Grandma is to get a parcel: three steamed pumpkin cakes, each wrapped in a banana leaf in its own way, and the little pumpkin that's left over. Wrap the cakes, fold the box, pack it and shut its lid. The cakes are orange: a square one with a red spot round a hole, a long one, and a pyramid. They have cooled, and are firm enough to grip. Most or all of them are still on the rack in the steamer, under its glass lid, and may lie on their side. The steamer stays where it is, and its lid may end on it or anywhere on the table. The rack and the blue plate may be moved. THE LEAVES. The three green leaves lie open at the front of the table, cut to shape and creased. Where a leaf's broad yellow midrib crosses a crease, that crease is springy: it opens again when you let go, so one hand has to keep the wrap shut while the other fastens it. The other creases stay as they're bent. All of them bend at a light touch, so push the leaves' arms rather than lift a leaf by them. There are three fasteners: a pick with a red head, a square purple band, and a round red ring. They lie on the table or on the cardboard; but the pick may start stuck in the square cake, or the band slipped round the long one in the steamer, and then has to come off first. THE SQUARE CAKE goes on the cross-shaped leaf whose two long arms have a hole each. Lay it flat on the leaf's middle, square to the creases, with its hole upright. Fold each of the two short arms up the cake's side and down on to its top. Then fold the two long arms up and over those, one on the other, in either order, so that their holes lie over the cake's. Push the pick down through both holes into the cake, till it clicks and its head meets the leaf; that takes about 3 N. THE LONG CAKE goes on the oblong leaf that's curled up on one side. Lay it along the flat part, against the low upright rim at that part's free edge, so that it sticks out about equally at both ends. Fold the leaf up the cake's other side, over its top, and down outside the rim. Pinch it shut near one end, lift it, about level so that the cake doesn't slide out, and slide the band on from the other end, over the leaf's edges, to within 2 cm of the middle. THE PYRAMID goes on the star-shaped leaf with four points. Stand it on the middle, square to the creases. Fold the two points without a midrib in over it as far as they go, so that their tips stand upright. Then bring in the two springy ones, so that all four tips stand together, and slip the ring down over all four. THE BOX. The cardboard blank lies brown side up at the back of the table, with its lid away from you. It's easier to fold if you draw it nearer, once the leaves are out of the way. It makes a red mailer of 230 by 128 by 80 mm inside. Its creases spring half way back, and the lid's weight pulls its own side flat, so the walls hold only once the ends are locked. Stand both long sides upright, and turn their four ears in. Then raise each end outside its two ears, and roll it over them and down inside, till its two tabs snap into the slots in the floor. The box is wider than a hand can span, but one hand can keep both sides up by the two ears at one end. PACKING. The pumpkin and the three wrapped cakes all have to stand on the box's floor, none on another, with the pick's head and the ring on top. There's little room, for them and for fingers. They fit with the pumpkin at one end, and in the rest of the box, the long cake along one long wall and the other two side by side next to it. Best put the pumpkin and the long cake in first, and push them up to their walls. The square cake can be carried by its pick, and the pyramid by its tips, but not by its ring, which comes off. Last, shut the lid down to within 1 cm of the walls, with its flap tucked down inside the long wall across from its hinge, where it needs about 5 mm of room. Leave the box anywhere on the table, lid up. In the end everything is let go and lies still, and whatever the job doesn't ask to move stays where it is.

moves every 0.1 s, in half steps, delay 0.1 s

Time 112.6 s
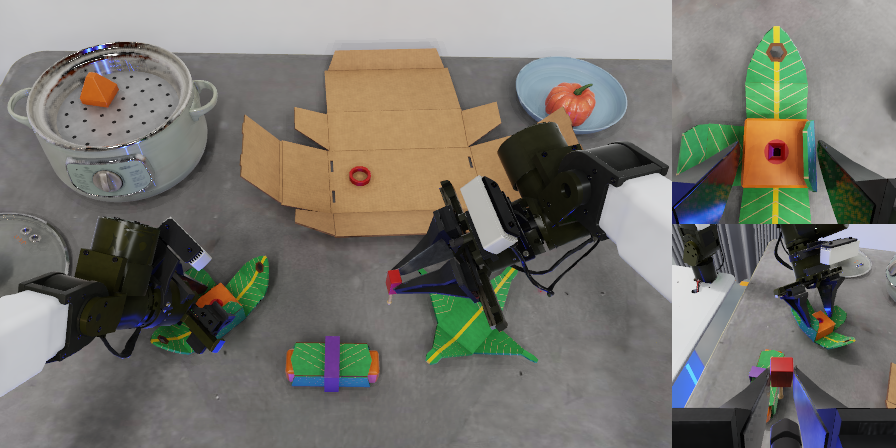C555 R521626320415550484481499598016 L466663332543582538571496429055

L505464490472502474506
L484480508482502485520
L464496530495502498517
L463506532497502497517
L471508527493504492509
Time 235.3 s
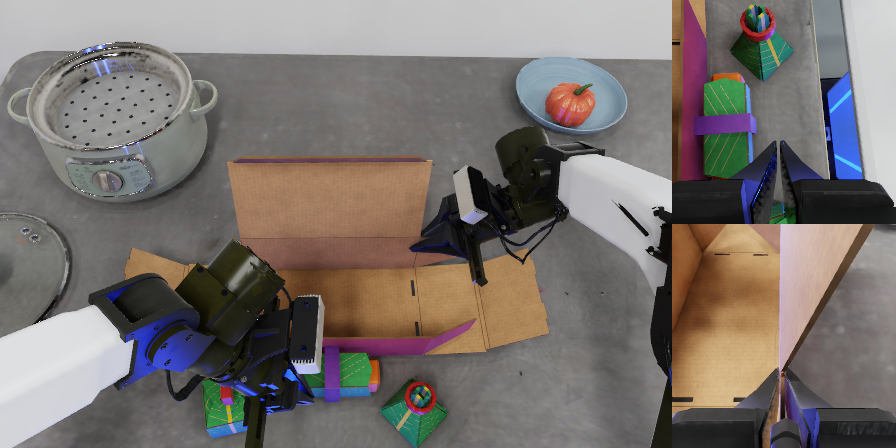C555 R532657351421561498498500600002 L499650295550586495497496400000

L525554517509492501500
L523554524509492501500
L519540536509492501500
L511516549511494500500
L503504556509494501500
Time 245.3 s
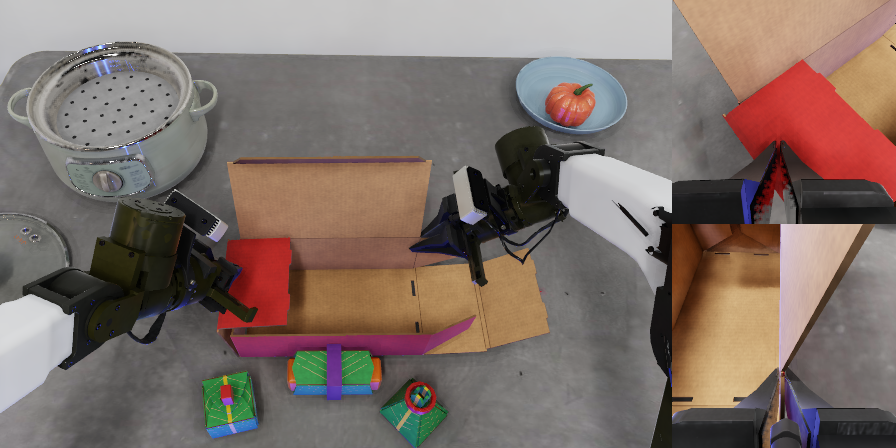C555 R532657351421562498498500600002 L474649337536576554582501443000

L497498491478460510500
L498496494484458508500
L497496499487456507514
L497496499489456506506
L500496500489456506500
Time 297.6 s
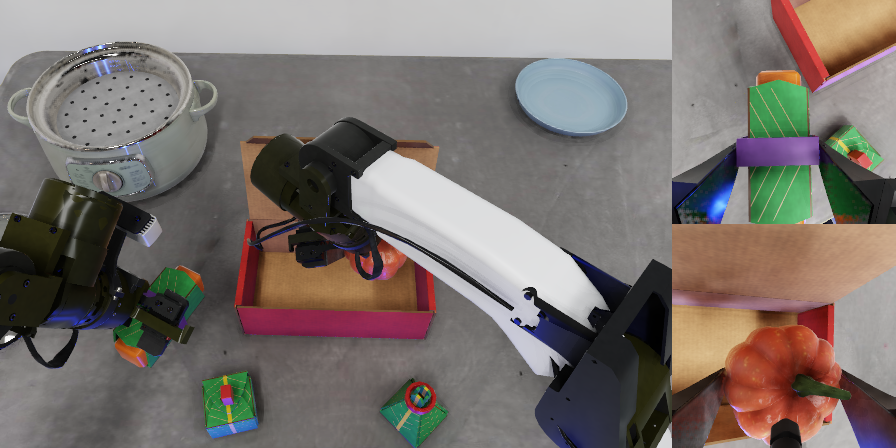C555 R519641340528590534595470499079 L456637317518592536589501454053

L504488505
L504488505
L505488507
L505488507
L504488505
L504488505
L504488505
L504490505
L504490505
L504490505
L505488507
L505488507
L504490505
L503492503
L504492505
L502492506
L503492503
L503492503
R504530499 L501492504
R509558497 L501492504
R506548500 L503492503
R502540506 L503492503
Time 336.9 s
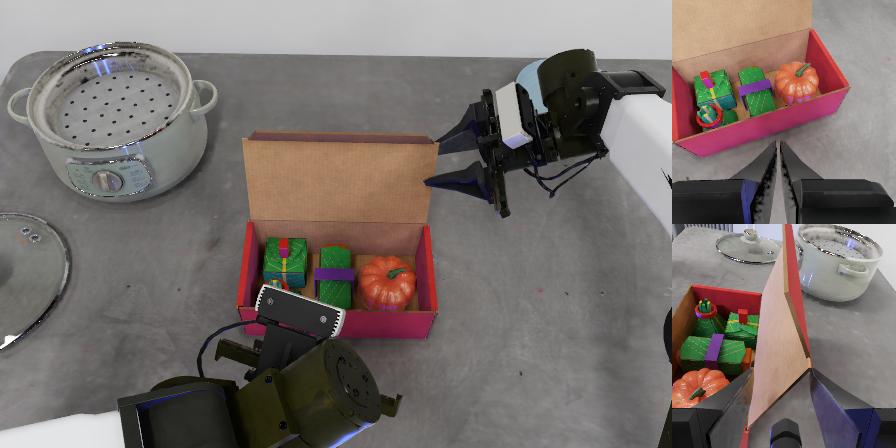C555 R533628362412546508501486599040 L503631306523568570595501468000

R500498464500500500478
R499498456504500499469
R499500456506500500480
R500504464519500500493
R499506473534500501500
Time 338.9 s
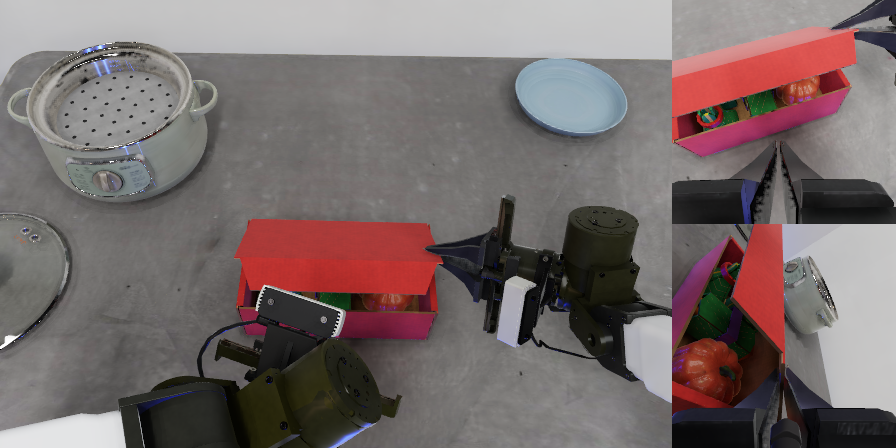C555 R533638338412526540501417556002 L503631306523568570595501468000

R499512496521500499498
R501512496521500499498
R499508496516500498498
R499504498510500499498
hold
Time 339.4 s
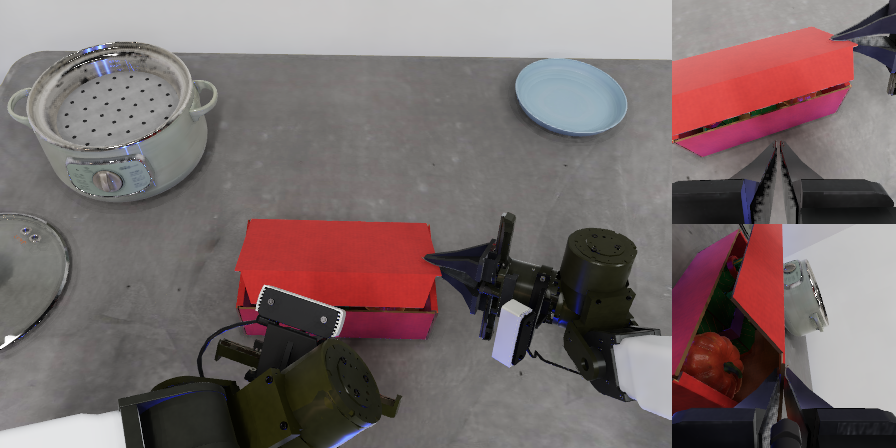C555 R533640337412521543501411545002 L503631306523568570595501468000

hold
hold
L518508521
L539514544502502499500
L541514545
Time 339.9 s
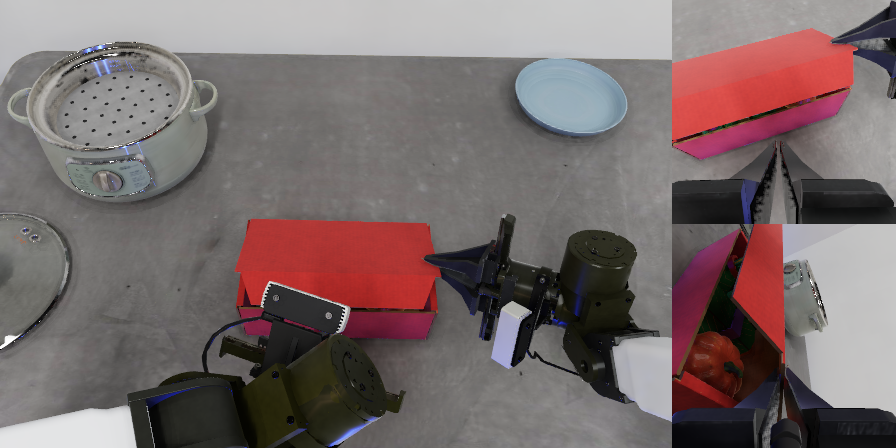C555 R533640337412521543500410544002 L505632309522568570595502468000

L546512546
L549512551
L543514544
L530518532
L521520524
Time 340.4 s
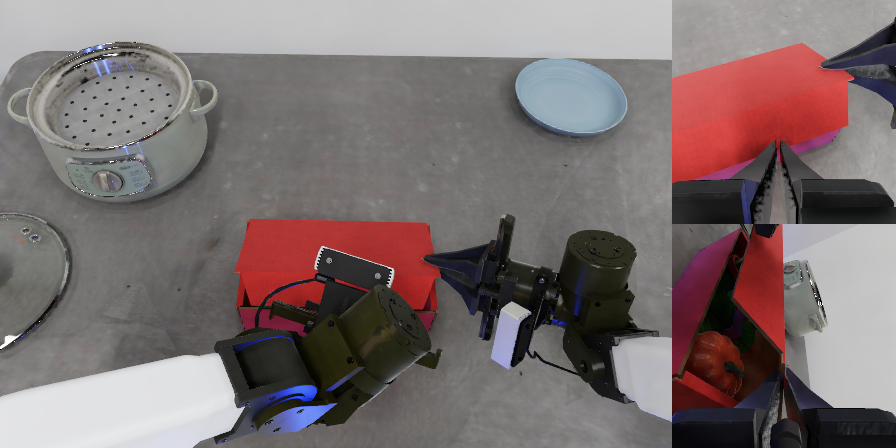C555 R533640337412521543500410544002 L514636320523567570595502468000

L513524519
L507524514
R501500497 L505524513
R500500494 L503524514
R501500491 L503520516
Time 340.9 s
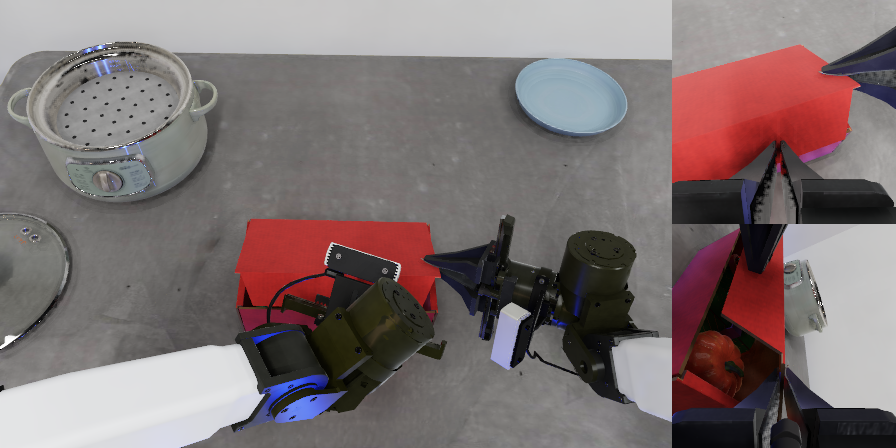C555 R533641337413521544500410543003 L517641324523567571595501467000

R500498489 L502516516
R498498488 L502514518
R497498486 L500512519
R495496485 L499510522
R495496485499494503498 L497508522
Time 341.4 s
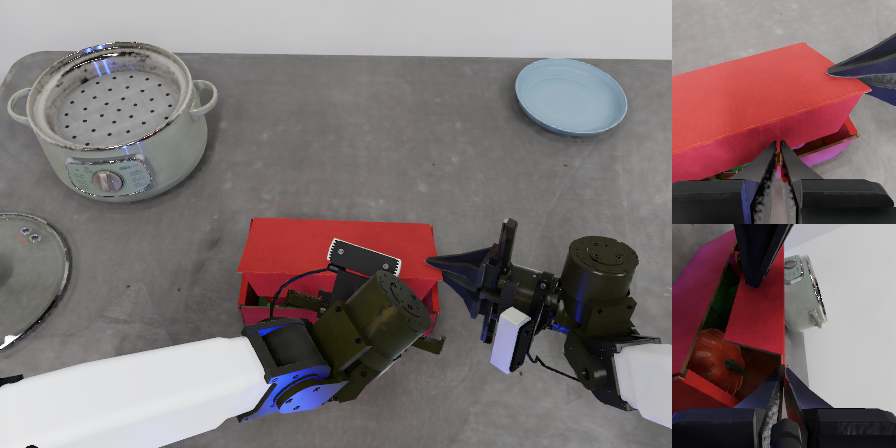C555 R533641336414521546500409542003 L517643326525567570594501466000

R495498485499494503498 L495506523
R492496484499494503498 L494502525
R493496486497492503498 L495498521
R493496486497492503498 L494496519
R493496486497492503498 L493494517
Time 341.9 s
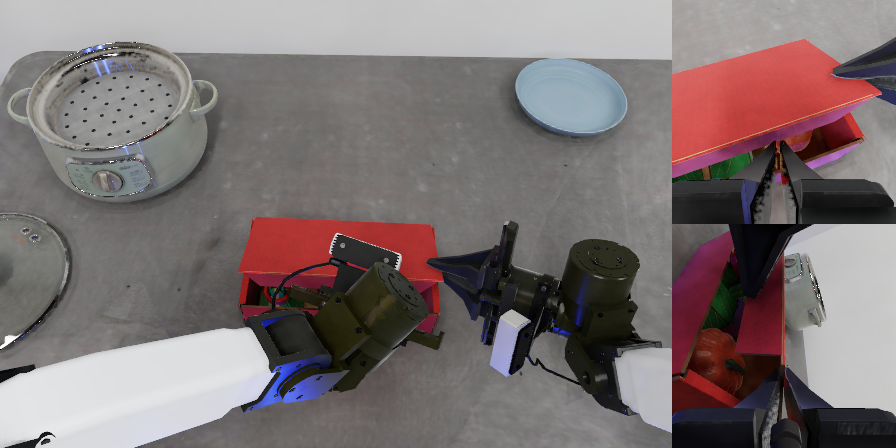C555 R534641336414521547500409542003 L518645327525569568594501465000

R493496486497492503498 L493494517
R493496486497492503498 L493496517
R493496486497492503498 L493494517
R493496486497492503498 L493494517
R493498486499492503498 L493494517
R492498488499492503498 L493494517
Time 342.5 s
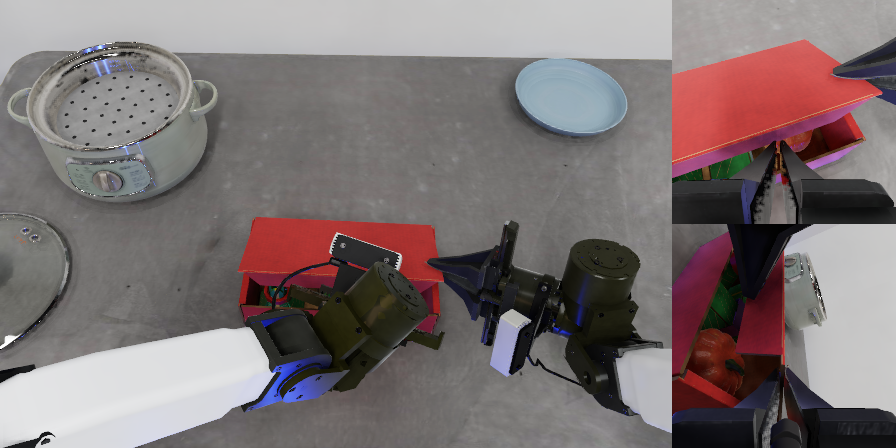C555 R534641336415522547501409542003 L518645327525569568593501464000

R492498488499492503498 L493496517
R492498488499492503498 L493496515
R492498488499492503498 L493494511
R492498488499492503498 L495494510
R493498487499492503498 L493496511
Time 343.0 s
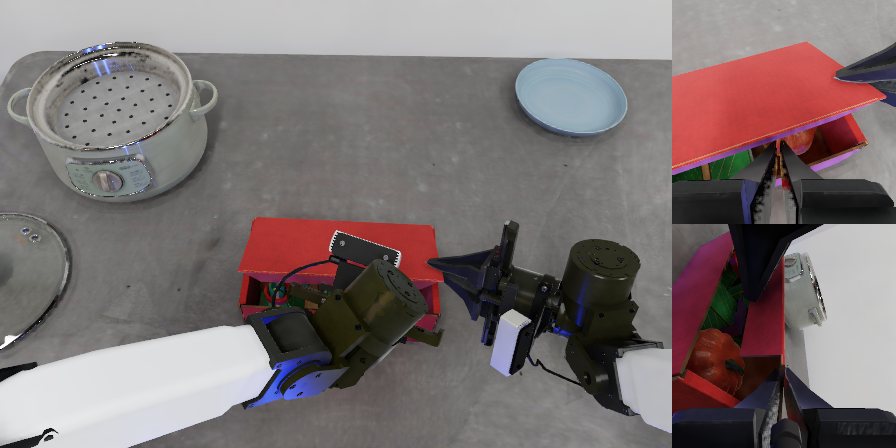C555 R534641336414522547501410543003 L518645328525569568594500465000

R493498487499492503498 L493494511
R492498488499492503498 L495494510
R492498488499492503498 L494494508
R493498487499492503498 L495494510
R493498487499492503498 L495496510
R492498488499492503498 L494494508
R492498488499492503498 L494494508
R494498489499492503498 L494494508
R493498487499492503498 L494494508
R492498488499492503498 L494494508
R492498490499492503498 L494494508
R492498490499492503498 L494494508
R494498489499492503498 L494496508
R494500489499494503498 L496498506
R494502489499494503498 L497498503
R495502491
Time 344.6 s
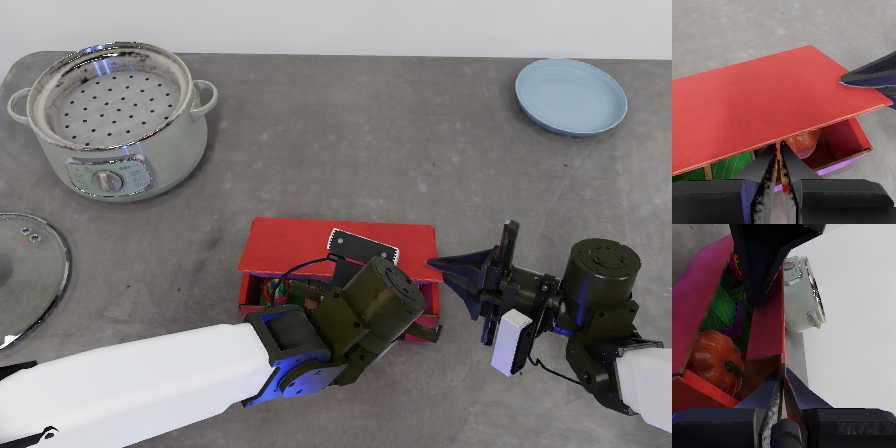C555 R533640335414521546501409542002 L517644329525568569594501466000

R495500491
R495500491
R494508489506494500498 L499506498
R495514487515494501498 L499514496
R495516487521496499498 L500516494
R495516487523496498498 L503516490
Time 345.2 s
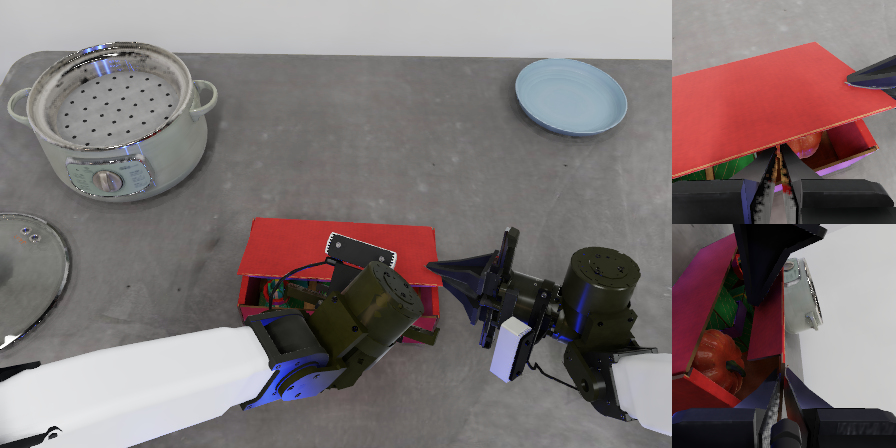C555 R533642334414518547501407538003 L516646329524568569594501466000

R494516489525496498498 L505512490
R495516493525498498498 L507510489
R497516492523498498498 L509508488
R498516494523500498498 L509504490
R499510496516500498498 L512498492
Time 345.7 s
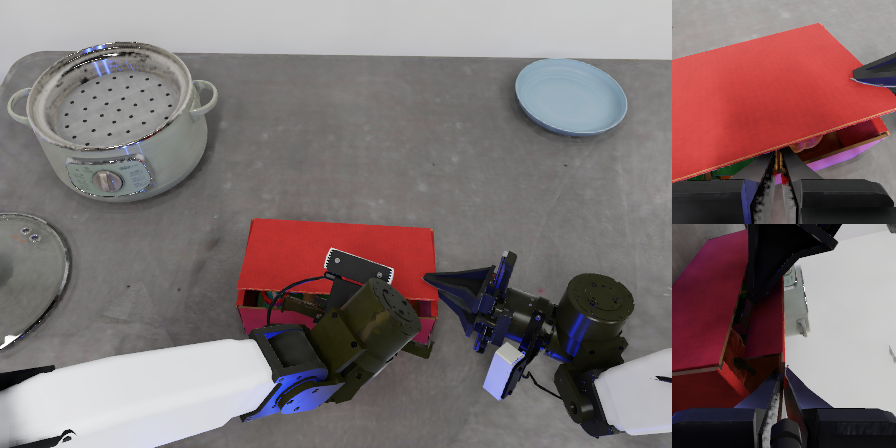C555 R533645333413510548501403522003 L515651327522569569594504467000

R499504498508500499498 L513492495501504496500
R500506500 L513492495500504494500
R500506500 L513492495500504494500
R500506506 L514484480496504495500
R501506515 L513478466494504496500
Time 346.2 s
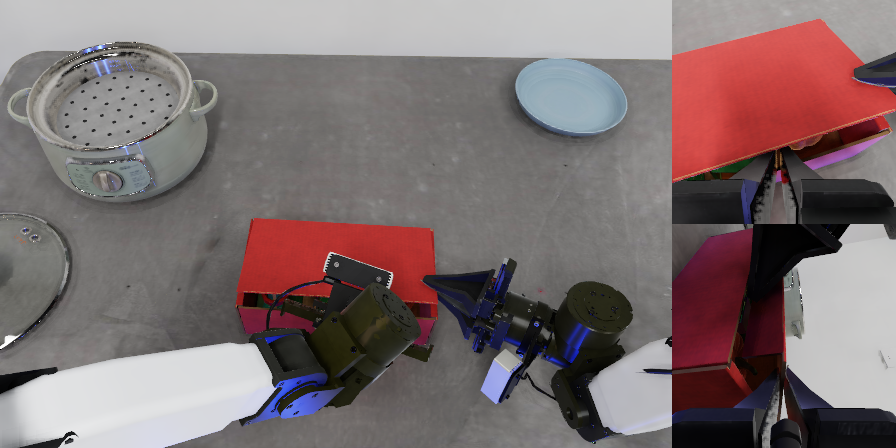C555 R533645333412508548501402518003 L515651326521568570594504467000

R501506515 L508464468491504499500
R504506511 L504456475487506498500
R506506511501506497498 L492462494483506500500
R507506508501506497498 L484466514483504500500
R508504510501506497498 L479490524484506502500
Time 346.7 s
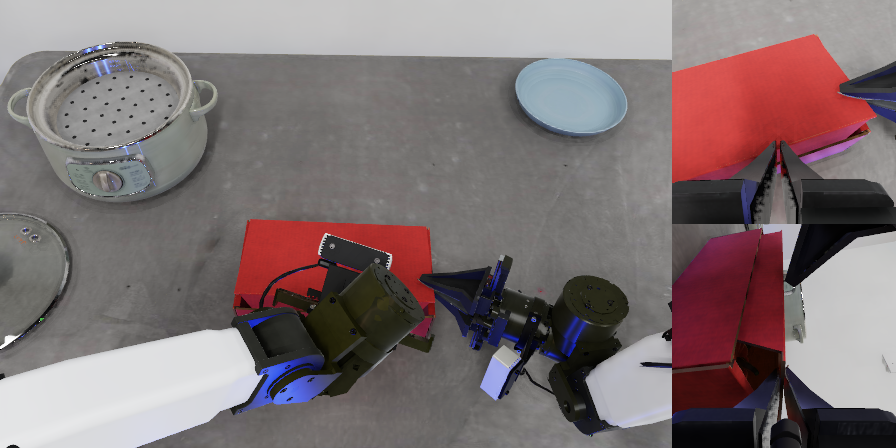C555 R532646333411508545500402519002 L511638329519570569596502472000

R506502511503508497498 L482526510477512506500
R506502511503508497514 L493544492480514503500
R508502510504508499510 L505550477485514499500
R533502503502510499506 L517538469487516498500
R563502499499516498500 L520518474488514496500
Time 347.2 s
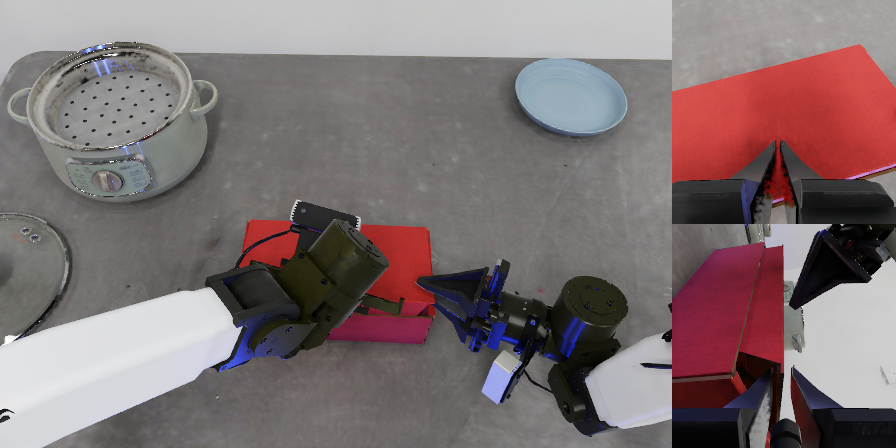C555 R531645331409507541499401516012 L505643333516574565596504472000

R569494497489520500500 L523512475488512496500
R560490496479524501500 L522512473488512496500
R552488499467528503506 L520514474488512496500
R551490501459528504506 L520516472489512498500
R551492501455530503508 L520524472489512498500
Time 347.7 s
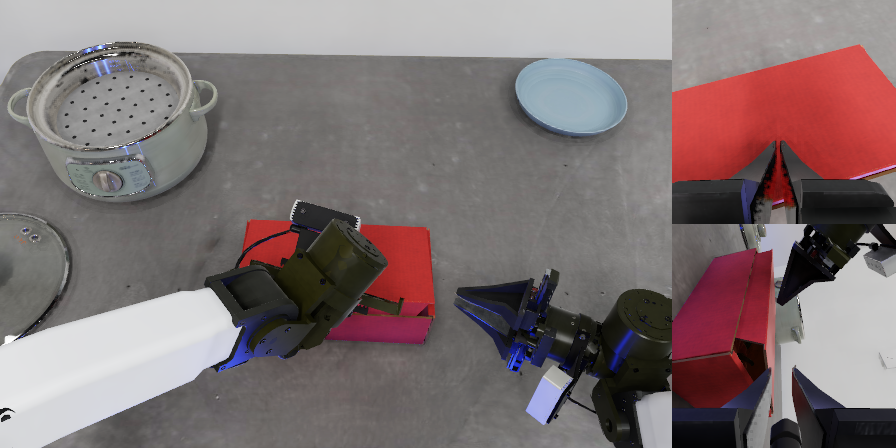C555 R542640324411510544502403525015 L505643333516574565596504471000

R552494499453530504505 L520532474488512496500
R552494499453530504507 L522536473488512496500
R550494497453530504505 L522538473488512496500
R549494495452530502507 L522540471489512498500
R551494495454528501505 L520542472487512498500
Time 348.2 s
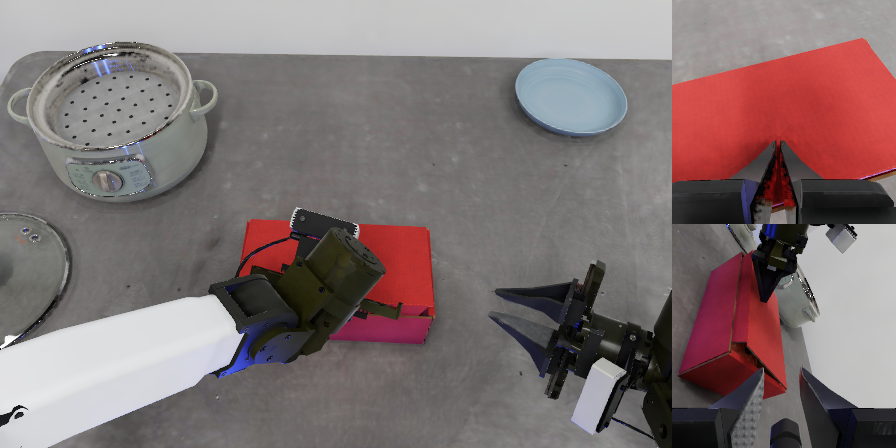C555 R550634319415519549511416553026 L505647334517574566596503472000

R539504501468522499500 L520534472487512498500
R524514509483518495500 L520524472487512498500
R520514514493516492500 L520520472489512498500
R519512519497516491500 L520520472489512498500
R520514521497516491500 L515496463489512498500
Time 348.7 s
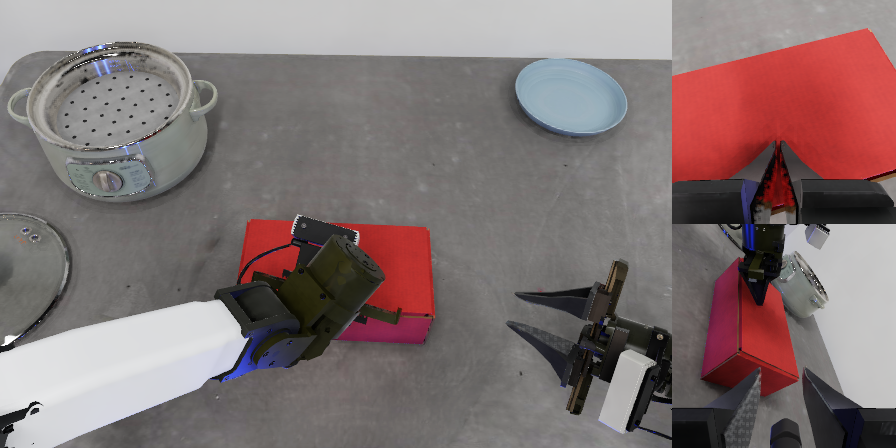C555 R553632316416524549516425565029 L505649334517574566596504472000

R520512521497516491500 L507472453490514497500
R520512521497516491500 L503458442494512496514
R520512521497516491500 L501458436496512495507
R520512521497516491500 L496472421495512498518
R520512521497516491500 L492480416495510498514
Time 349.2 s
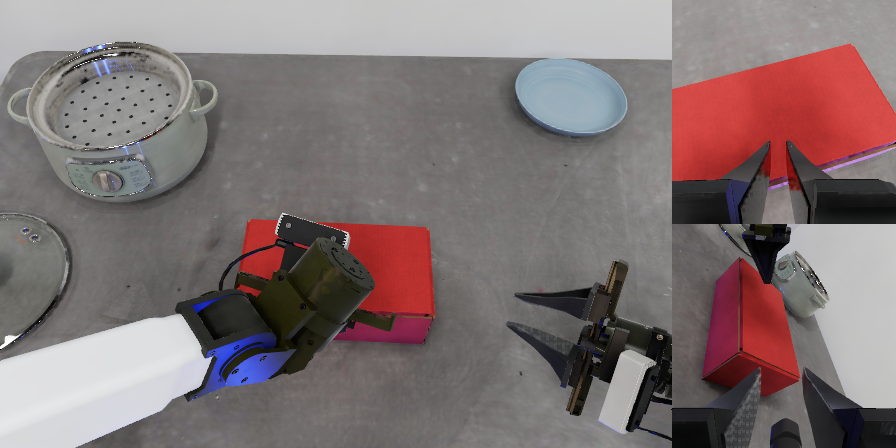C555 R553632316417525550516426565029 L503639327519570568595503470011

R517510517497512492500 L493488420495510498509
R513508512499508496500 L501500442493510498500
R509506507501506497500 L504504450493510498519
R506504506 L503504448493510498519
R506504504 L505502447492510496510
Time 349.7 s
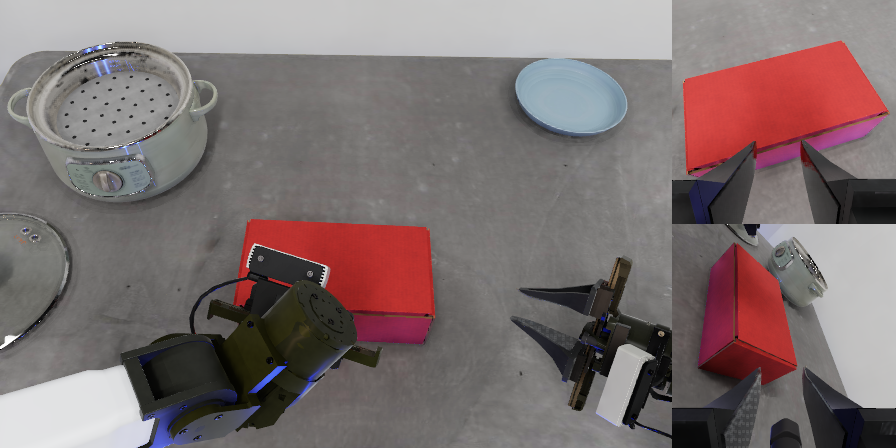C555 R555633318420527553517425564029 L499632317520566572595504470039

R506504504 L505504454490510497500
R506506504 L506508458491510499500
R506506504 L507510459491510499500
R506506504 L508510461491512499500
R506506504 L508510461489512500500
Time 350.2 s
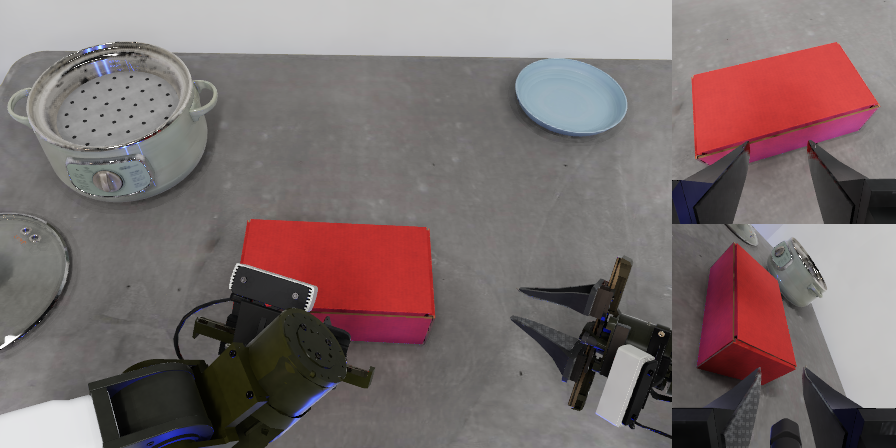C555 R555633318420527553517425564029 L497630313521565573595503470040

R506506504 L508510461490510501500
R503504503 L509512465490510501500
L511514471489510500500
L512514475489510500500
L512516475489512500500
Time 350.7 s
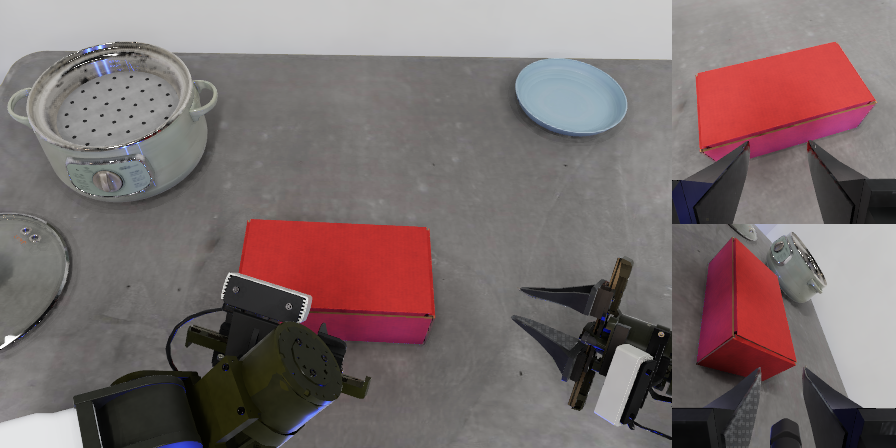C555 R555634319421528554518425564029 L496629310521564574596503471040

L512516475489512500500
L515516476489512500500
L515516476489512500500
L515516476489512500500
L515516476489512500500
L515514476489512500500
L515514476489512500500
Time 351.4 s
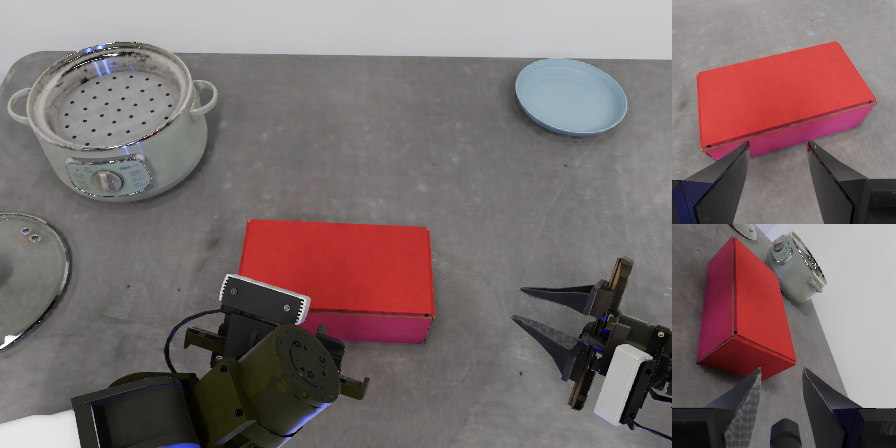C555 R555634319421528555518425564029 L496629310521564574595503470040

L512514481489508500500
L510512482492508501500
L510512482492508501500
L509512482492508501500
L509512482492508501500
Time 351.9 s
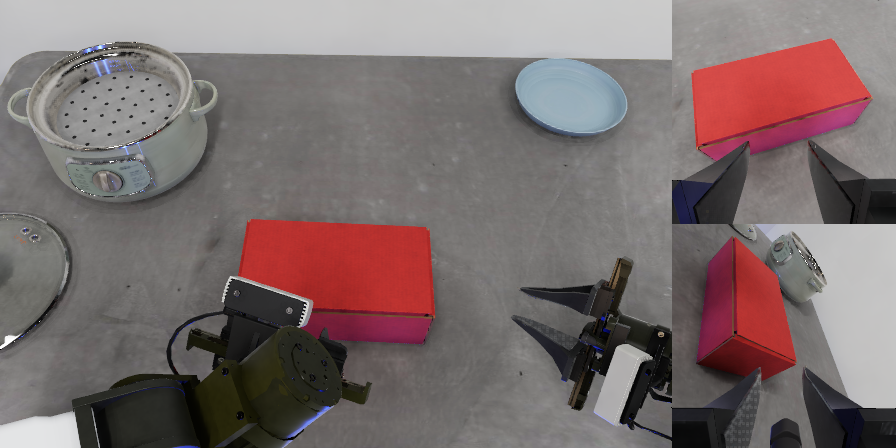C555 R555634319421528555518425564029 L497630309522565573595503469040

L509510482491508499500
L509510482491508499500
L509512484492508501500
L509512484492508501500
L509512482492508501500
L509512482491508499500
L509512482492508501500
L509512484492508501500
L509512484492508501500
L509510484491508499500
L509510484491508499500
L509510484491508499500
L509510484492508501500
L509510484492508501500
L506508487494506500500
L506508487496506499500
L506508487496506499500
L509508488496506499500
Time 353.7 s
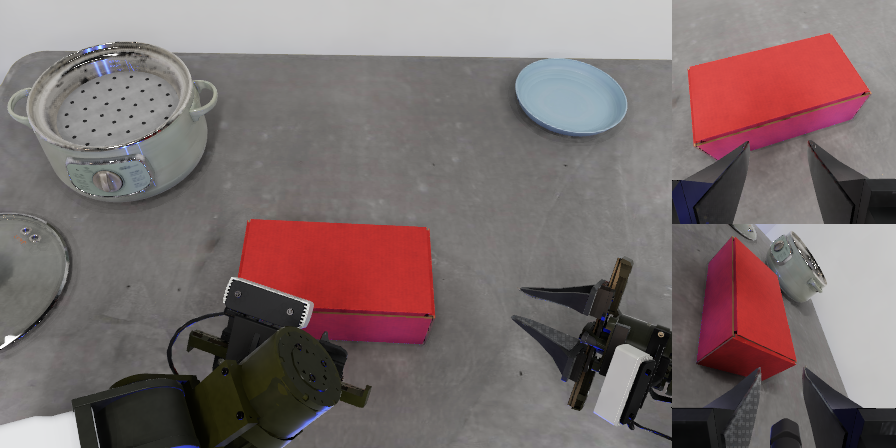C555 R555634319421528555518425564029 L497630309523566572595502468040

L509506488496504499500
L509504488496504499500
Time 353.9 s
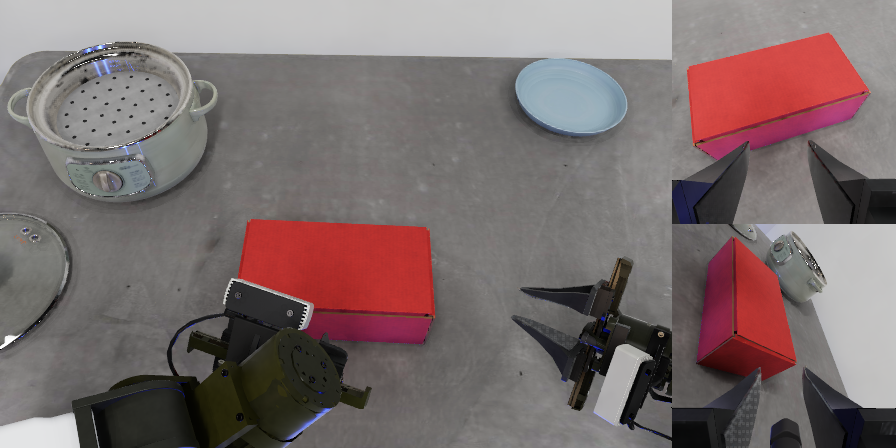C555 R555634319421528555518425564029 L497630309523566572595502468040

done
